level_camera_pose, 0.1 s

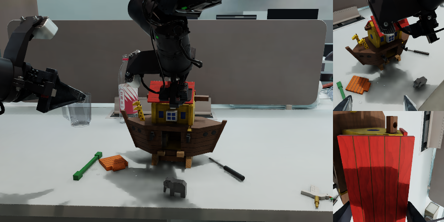R 31 125 627, 12 70 70, 11 -71 70, 53. L -161 102 484, 65 33 68, 72 1 -69, 51. Camera 306, 0 26 96, 100 0 0
R508531407512570570511429570053 L460525371565533568572501431051

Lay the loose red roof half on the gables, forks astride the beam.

R508531407512570570512429569012 L460525371565533568572501431050
